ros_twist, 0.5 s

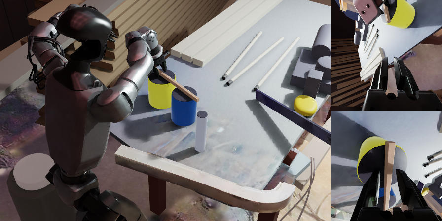R 350 52 131, 30 -5 -95, 95 -4 30, 27. L 298 256 203, 53 -63 -57, -56 25 -79, 10. Camera -428 -830 957, 51 56 -65, 74 -67 0

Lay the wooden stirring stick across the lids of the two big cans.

right_twist: {linear: {x: -0.016, y: 0.002, z: 0.045}, angular: {x: 0.00, y: 0.00, z: 0.00}}
right_gripper: {position: 0.028}
left_twist: {linear: {x: 0.000, y: 0.000, z: 0.000}, angular: {x: 0.00, y: 0.00, z: 0.00}}
left_gripper: {position: 0.011}
